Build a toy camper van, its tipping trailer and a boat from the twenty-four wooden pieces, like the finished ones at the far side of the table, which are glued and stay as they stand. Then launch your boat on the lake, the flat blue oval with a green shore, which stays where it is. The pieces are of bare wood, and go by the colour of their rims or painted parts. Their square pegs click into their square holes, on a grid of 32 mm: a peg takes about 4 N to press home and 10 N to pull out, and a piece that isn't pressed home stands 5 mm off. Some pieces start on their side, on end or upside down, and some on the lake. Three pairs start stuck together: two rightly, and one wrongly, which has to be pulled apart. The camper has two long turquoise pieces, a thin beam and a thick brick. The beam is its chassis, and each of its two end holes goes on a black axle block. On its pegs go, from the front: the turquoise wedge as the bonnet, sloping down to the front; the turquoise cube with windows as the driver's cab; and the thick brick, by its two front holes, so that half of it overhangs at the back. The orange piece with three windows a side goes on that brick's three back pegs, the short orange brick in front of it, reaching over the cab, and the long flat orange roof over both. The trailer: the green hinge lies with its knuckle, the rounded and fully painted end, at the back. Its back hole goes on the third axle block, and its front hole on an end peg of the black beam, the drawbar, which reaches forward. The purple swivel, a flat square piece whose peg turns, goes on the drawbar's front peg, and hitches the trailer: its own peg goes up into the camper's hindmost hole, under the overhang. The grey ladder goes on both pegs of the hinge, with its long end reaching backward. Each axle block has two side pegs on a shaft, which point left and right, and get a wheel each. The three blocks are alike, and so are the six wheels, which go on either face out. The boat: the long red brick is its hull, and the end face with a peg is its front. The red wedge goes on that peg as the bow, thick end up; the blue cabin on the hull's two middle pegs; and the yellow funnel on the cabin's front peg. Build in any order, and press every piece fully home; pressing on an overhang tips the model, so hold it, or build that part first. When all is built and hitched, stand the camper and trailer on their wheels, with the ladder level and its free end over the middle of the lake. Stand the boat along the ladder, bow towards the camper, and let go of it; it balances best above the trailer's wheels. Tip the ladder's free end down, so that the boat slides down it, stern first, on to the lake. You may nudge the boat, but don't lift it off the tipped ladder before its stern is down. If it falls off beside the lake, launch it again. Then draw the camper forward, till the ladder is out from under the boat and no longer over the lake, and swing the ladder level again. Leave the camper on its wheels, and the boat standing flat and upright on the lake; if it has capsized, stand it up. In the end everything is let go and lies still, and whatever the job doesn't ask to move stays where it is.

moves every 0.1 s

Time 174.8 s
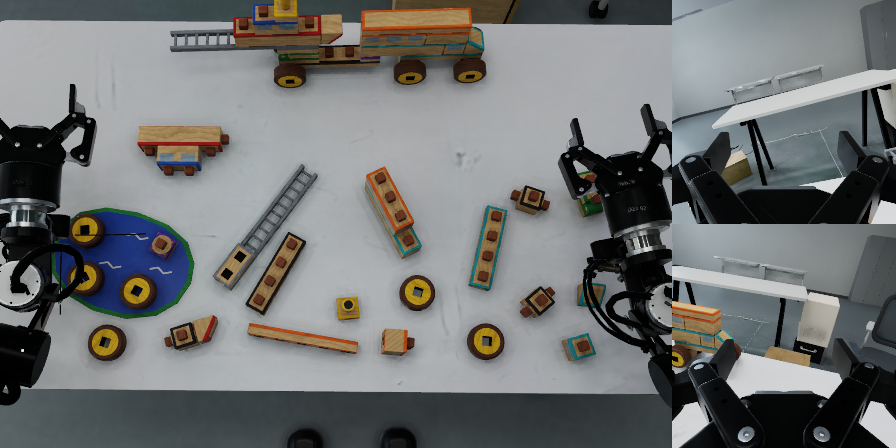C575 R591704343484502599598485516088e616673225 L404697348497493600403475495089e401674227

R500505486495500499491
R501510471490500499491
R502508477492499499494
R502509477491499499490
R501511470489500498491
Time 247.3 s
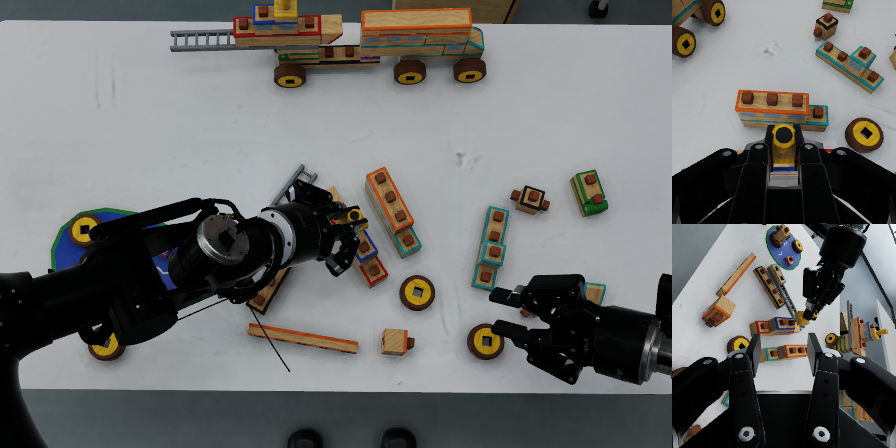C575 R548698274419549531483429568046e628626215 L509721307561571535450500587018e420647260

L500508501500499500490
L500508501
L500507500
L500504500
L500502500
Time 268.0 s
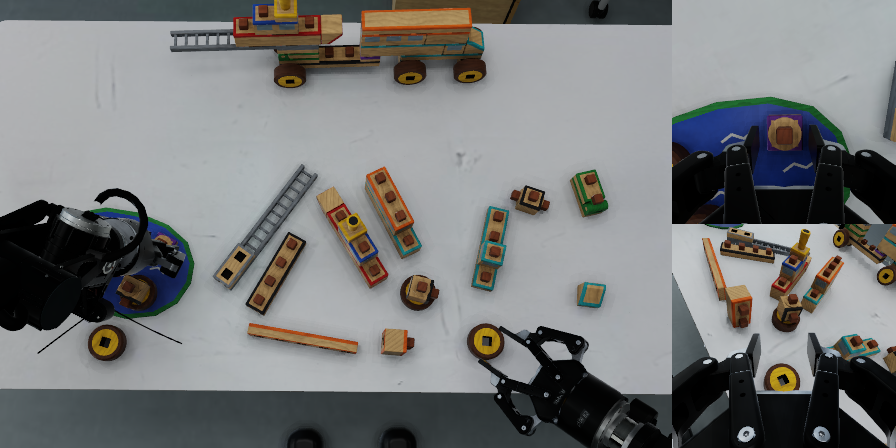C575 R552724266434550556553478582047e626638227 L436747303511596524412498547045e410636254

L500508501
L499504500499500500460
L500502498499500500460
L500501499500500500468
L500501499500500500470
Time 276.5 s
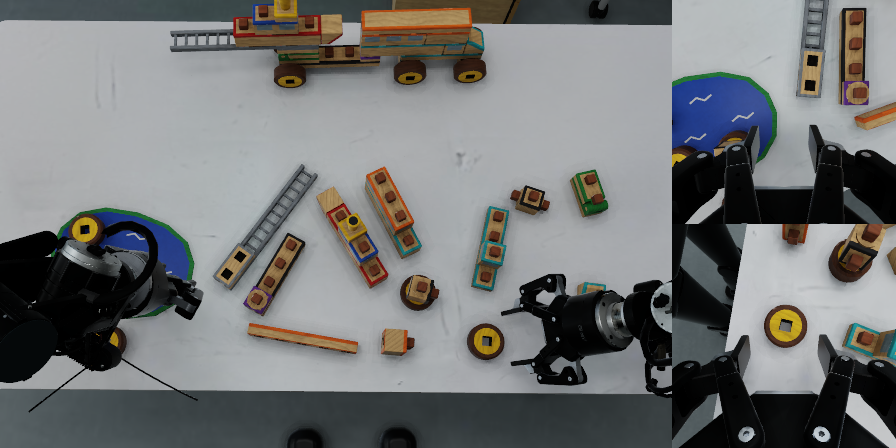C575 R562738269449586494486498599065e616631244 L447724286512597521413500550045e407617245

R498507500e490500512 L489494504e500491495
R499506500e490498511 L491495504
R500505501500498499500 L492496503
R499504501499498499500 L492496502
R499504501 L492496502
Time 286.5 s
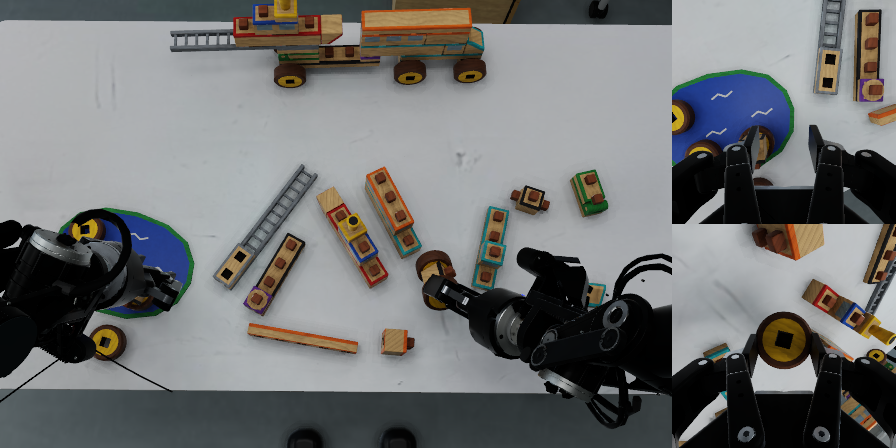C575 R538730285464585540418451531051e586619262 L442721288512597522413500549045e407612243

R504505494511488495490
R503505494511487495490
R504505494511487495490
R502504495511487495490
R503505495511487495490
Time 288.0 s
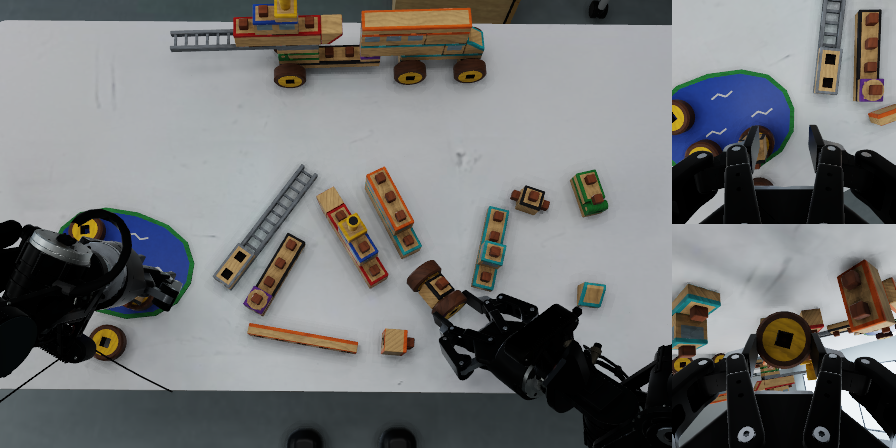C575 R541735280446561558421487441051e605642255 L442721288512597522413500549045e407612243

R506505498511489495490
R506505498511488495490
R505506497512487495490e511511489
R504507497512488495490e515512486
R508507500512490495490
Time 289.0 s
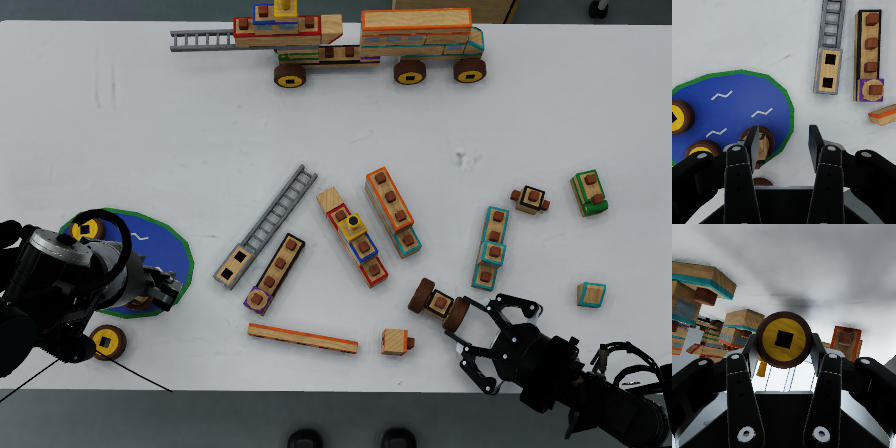C575 R544741278432549554453527416051e612652247 L442721288512597522413500549045e407612243

R501506500501499500490
R499507499e508510487
R499507500e511511484
R503507501
R502505499
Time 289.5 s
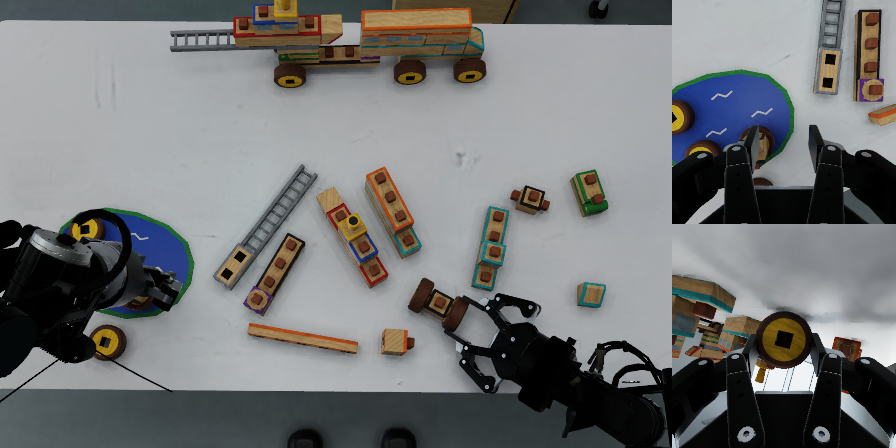C575 R544744278431549554454528416051e614656243 L442721288512597522413500549045e407612243

R500502498
R499502498e503503494
R499502498e503503494
R501502498
R502502498
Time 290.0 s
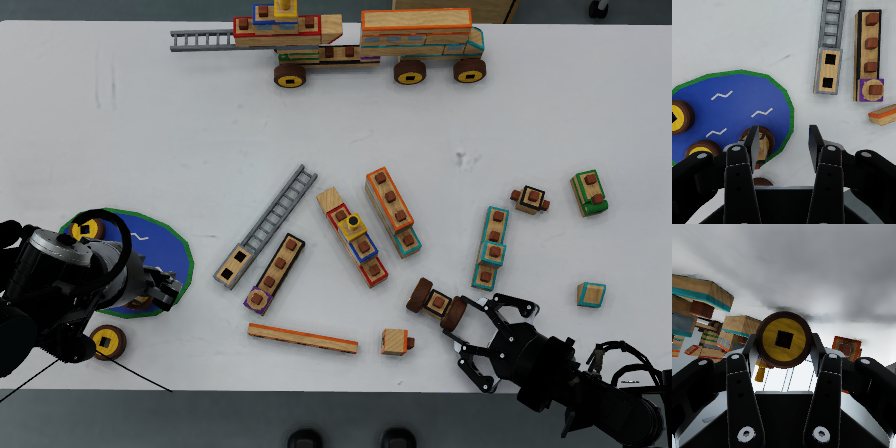C575 R543744278431548554454528416051e615656242 L442721288512597522413500549045e407612243

R501502498
R501502499
R501502499
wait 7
R501501499500500499516 L491506491498506502507
R501501499500500499516 L481512483496512504507
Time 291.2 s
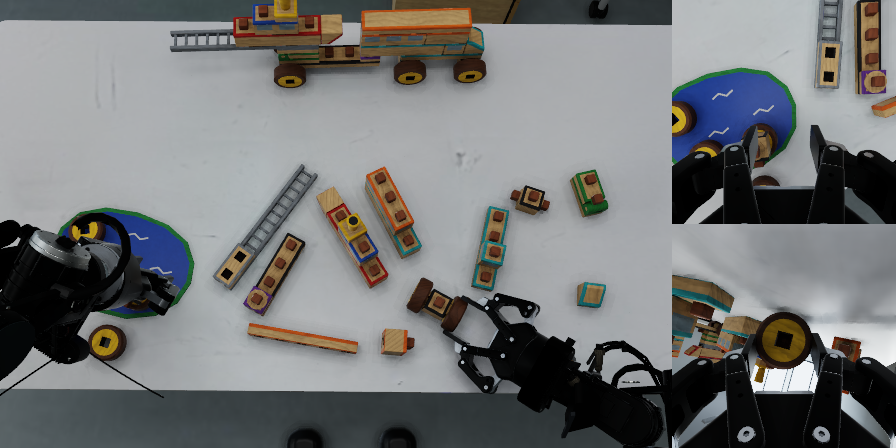C575 R544744278431549554454528416058e615656242 L439722286511597520417498556049e407612243

R501501499499500500514 L475516477494514504512
R499498500e505503491 L475516477494515505508
R499498502e506503490 L484510485496508503505e506495503
R501499502 L485510485496508503508e508494505
L478512483496514505507
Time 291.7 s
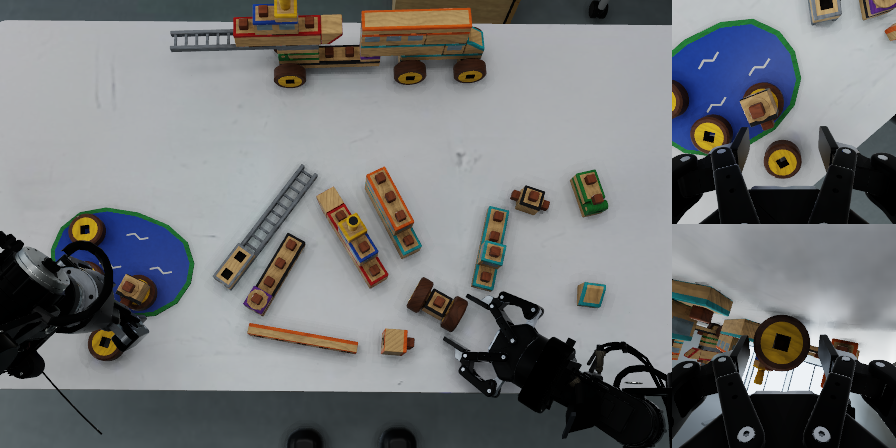C575 R544744278431549553454527416066e616657240 L429728277507599509433498574063e407612243

L484509487497509503505
R507494494 L485510485496508503500
R516489487 L479514481495513504500
R514492491e513492484 L484511485496509503500
R517487497497501497500e514480484 L489517489498506503500
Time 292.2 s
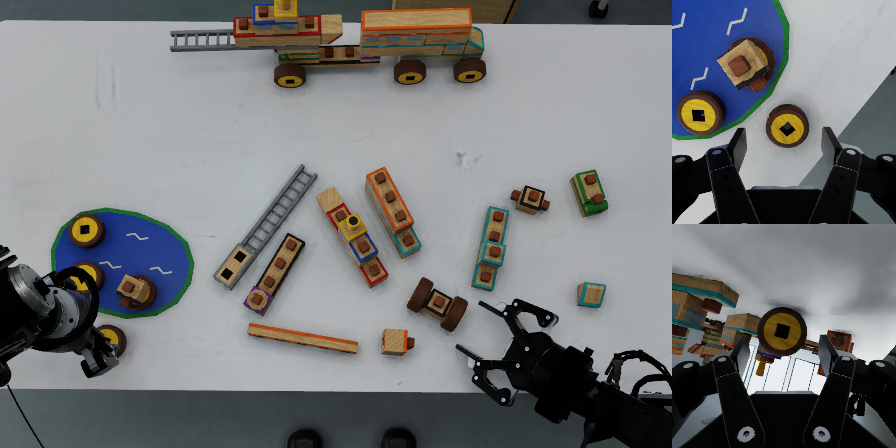C575 R548741274431550553454526415066e620652235 L421734270502600503447499585066e407614244

R522479497494501495500 L489527489498508503500e506516515
R521478500496501495500 L489527487496506502500
R519478504494500494500 L494513493498503501500
R518479506492500493500 L498504497
R516478510495500494500
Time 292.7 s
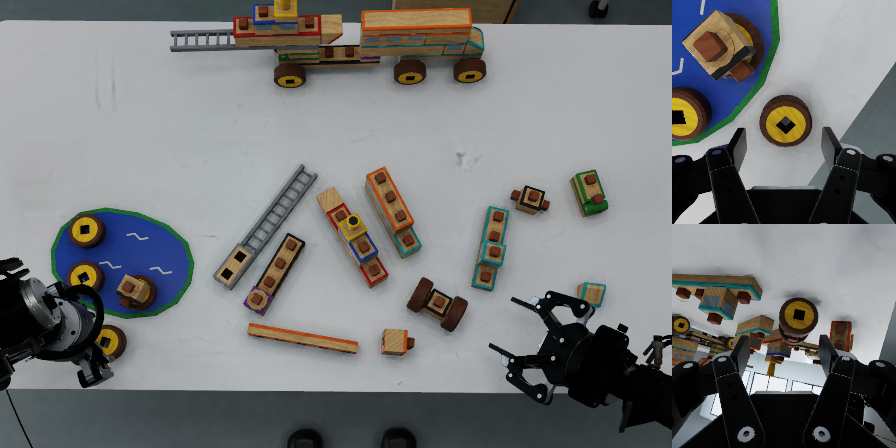C575 R558731274437563546456520412066e625637228 L418742267500600500453500588066e408618248

R509487506498500497500
R507489505498500497500
R507489502496500497500
R507487506497500497500
R506490504498500497500
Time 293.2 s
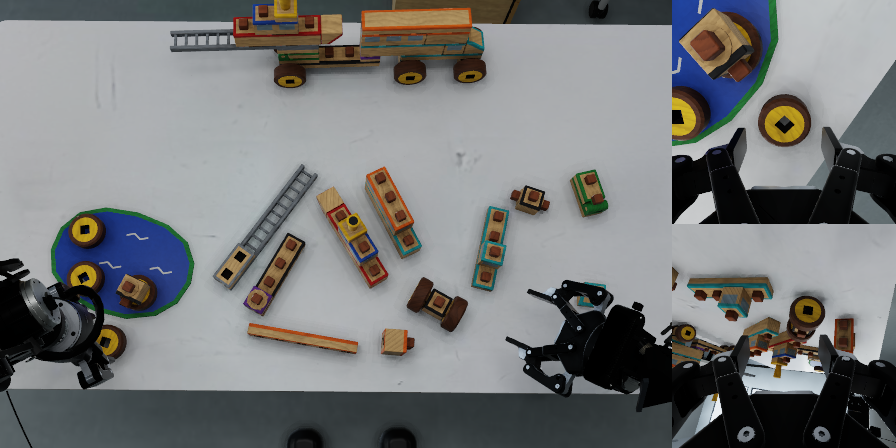C575 R562726276441570542456516412066e626630224 L418742267500600500453500588066e408618248

R504491504499500498500
R504493502498499498500
R504493503498499498500
R505493503498500499500
R504494502
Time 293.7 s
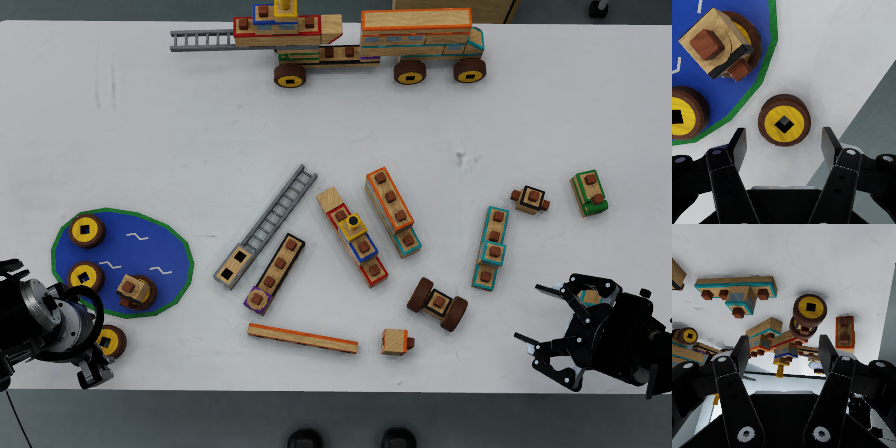C575 R564723277443572539457514411066e627628221 L418742267500600500453500588066e408618248

R503497502
R501498502
hold
hold
hold
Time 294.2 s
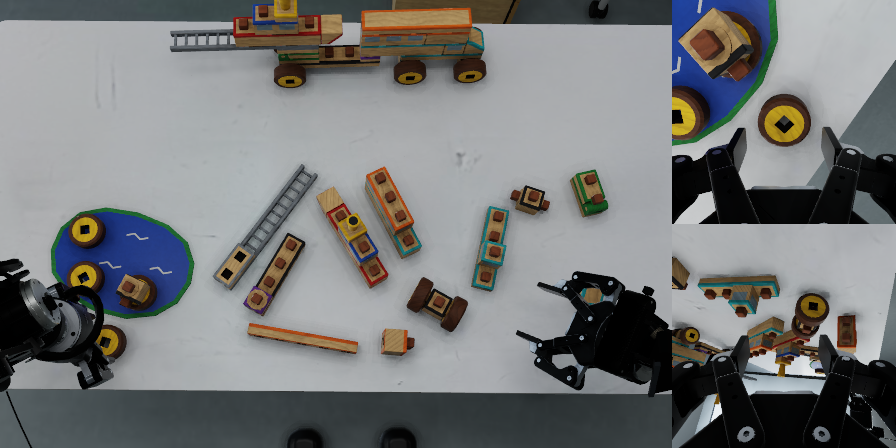C575 R564723277443572539457514411066e627628221 L418742267500600500453500588066e408618248

hold
hold
hold
hold
L500510500
L501520500
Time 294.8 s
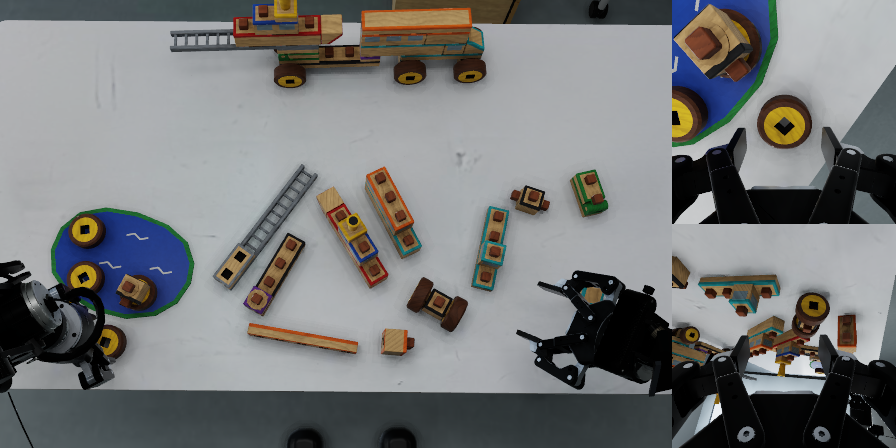C575 R564722278443572539457514411066e627627221 L417744267500600500453500588066e408620249

L501519499
L501514499
L501510501
L501507501
L501504501500501500460
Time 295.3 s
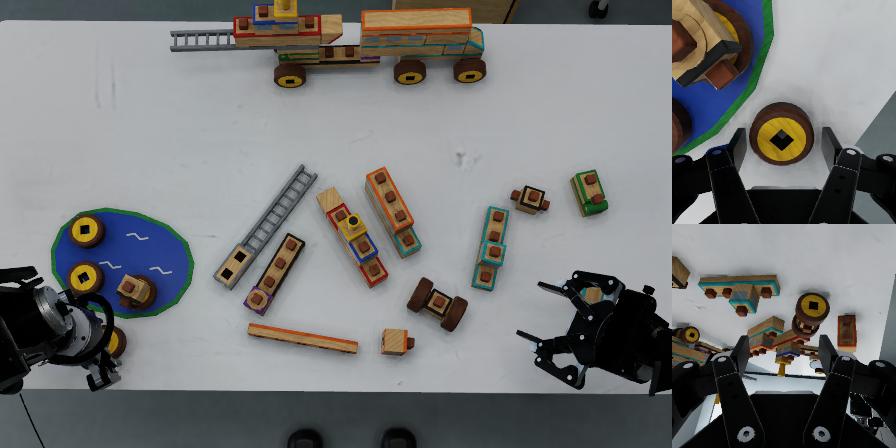C575 R564722277443573539457514411066e627627221 L418750266500600500453500588060e409625251

L501501501500501500460
L501500502500500500460
L501500502500500500460
L501500502500500500460
L501500502500500500460
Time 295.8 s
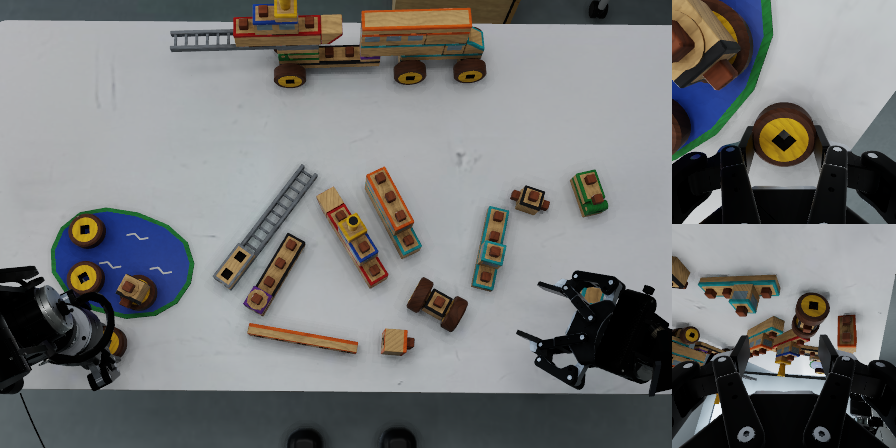C575 R564722277443573539457514411066e627627221 L418750266500600500453501588051e409624251

L501484502
L501468502
L501452506501503500490
L502444508501505500490
L509459521502505500490
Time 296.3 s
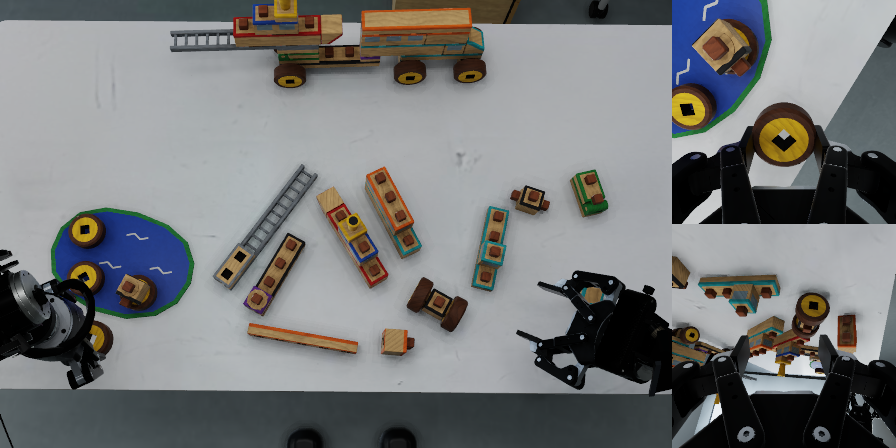C575 R564722277443573539457514411066e627627221 L418732267500600498457502590051e409612245

L515478532502505500490
L516487533501506500490
L510492522501504501490
L509497519501503501490
L510499519500503500490
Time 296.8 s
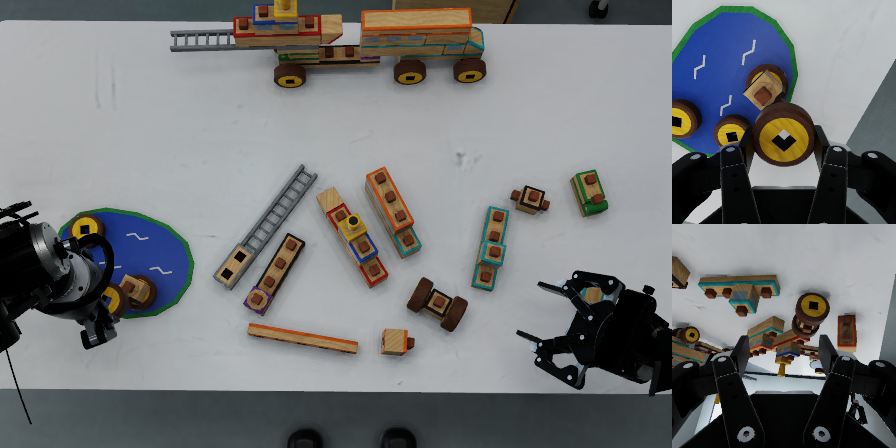C575 R564722277443573539457514411066e627627221 L424727279500600499464500593051e415609248

L510500518500503500490
L508500514
L506500511500502500490
L503504506
L502506503
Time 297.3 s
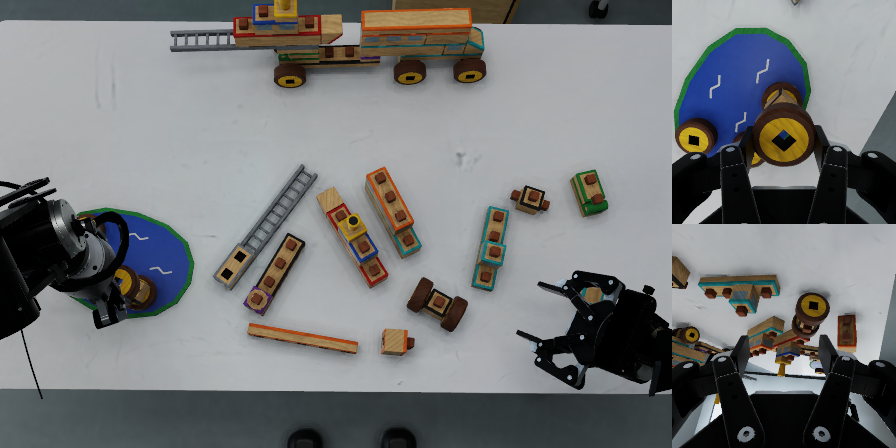C575 R564722277443573539457514411066e627627221 L427728284500600499467501594051e418611252

L502507502
L502507503
L501507502
L502507502
L502504502
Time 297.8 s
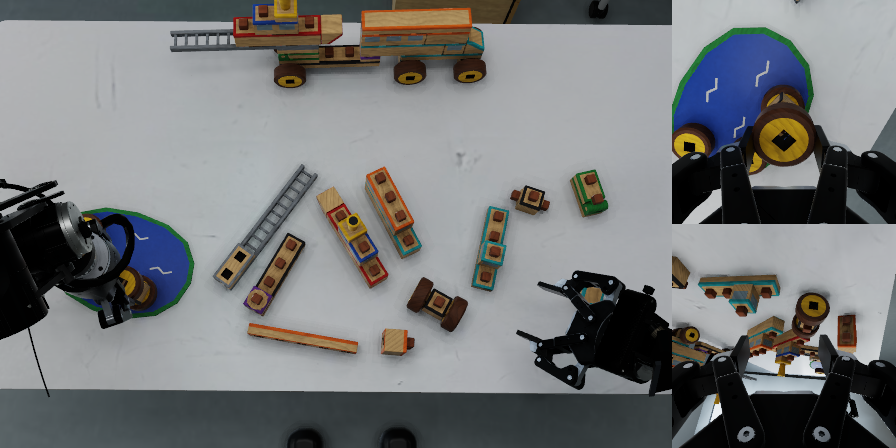C575 R564722277443573539457514411066e627627221 L427731285500600499467501594051e419614254

L501501501
hold
hold
L501499502
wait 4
L500500499
L499500498501500500490
L499502498
L499504499
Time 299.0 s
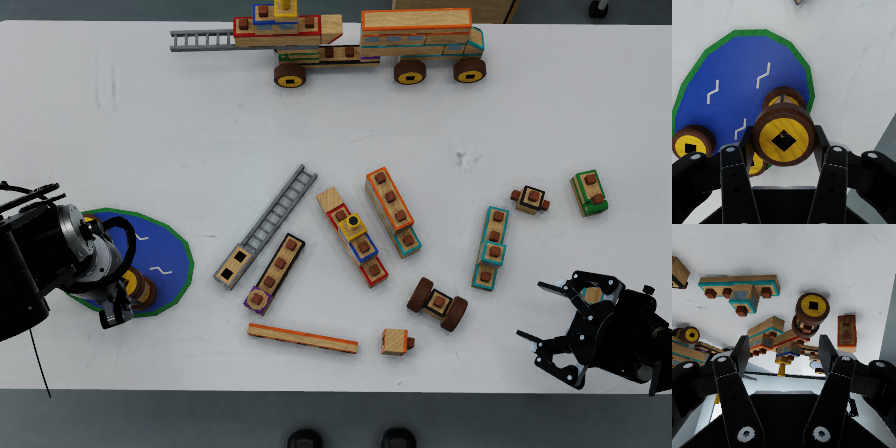C575 R564722277443573539457514411066e627627221 L428732285500600500467500594051e419614254

L499505499
L499504500
L500504500
L500505499
L500504499
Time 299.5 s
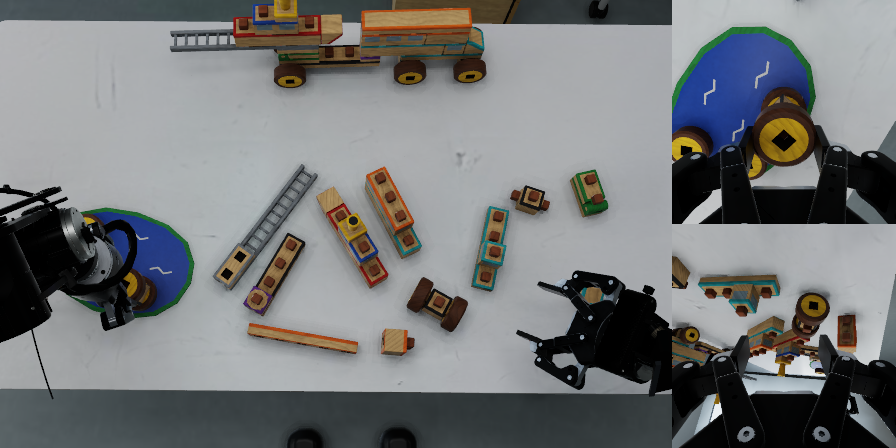C575 R564722277443573539457514411066e627627221 L427734285500600500467500594051e419616254

L500502499
hold
hold
L500503500500499500490
L500505500500498500490
L499506498
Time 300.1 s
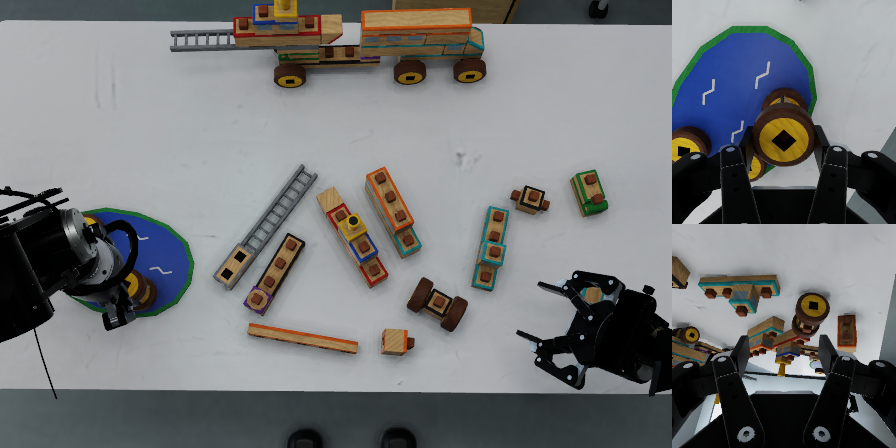C575 R564722277443573539457514411066e627627221 L427735285500600501466499594051e419616255

L499506496499499501490
L499504497
L500502498
L500502497
L500502497
L500502498
L500502498
L500502498
L500502497
L500502497
L500502498
L500502498
L500502498
L500502497
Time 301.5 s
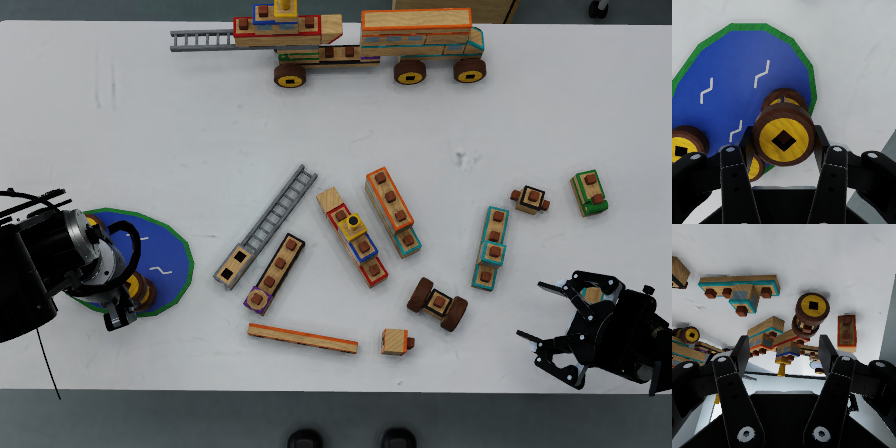C575 R564722277443573539457514411066e627627221 L427736284499600500465499594051e419617255

R506502502496507498500 L500502497499500500515
R512505503492513496500 L500502498499500500515
R512503505491515497495 L500502498499500500513
R512502506491515497495
R513502506492515497493
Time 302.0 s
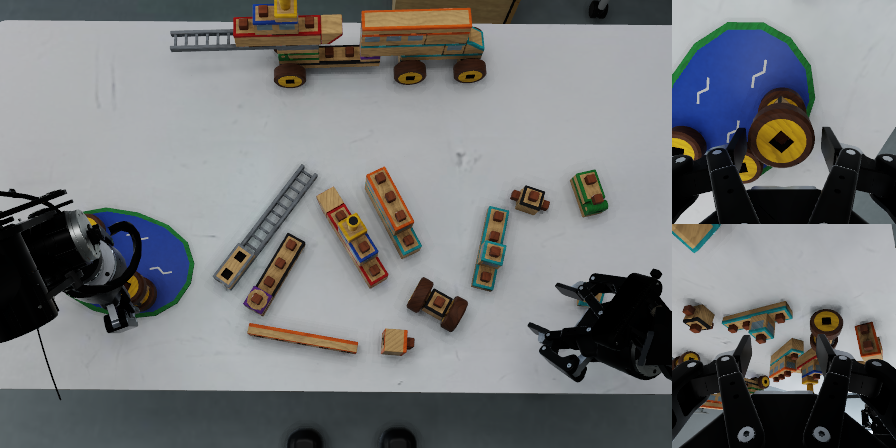C575 R571725279457582539437504423062e627627221 L427736284499600499465500594065e419617255

R512503506492515497495
R512504505491514497494 L500486500
R511503505491514497500 L500471500501500499500
R513503507492515496494 L505468504507502494500
R512503507492514496500 L510472504511503490500
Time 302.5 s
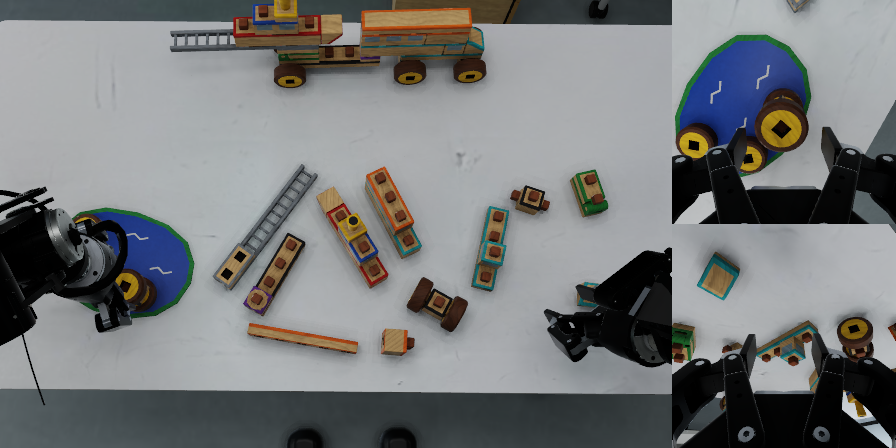C575 R579728281473590533417496444054e626627223 L429727284504600505467497594065e416611250

R512503506492514497494 L512479502512502488500
R513503507492515497500 L513484503512502487500
R513504507491515496500 L507492501507501492500
R513504507491514496500 L501497500502500497500
R512504507492514496500
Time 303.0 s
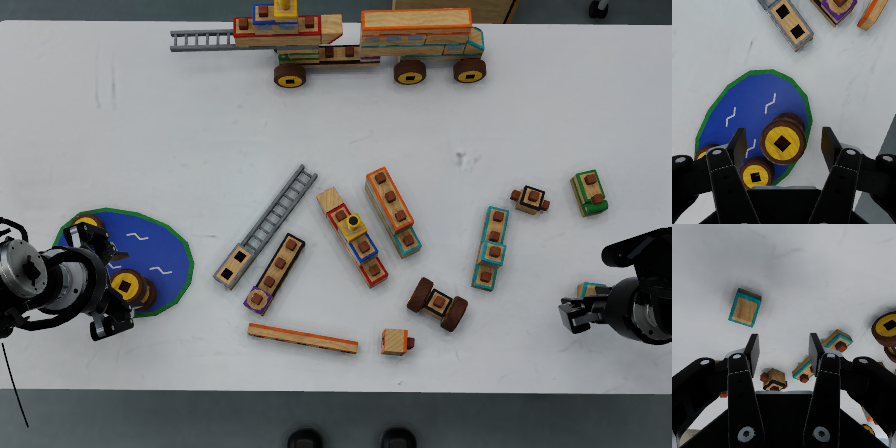C575 R586730282487597522405494471049e624628230 L433722285518597516469490595065e408608241

R513504507492515496500
R513504506491515497500
R513504507491514497500
R513505507491514496500
R513506507492515496500
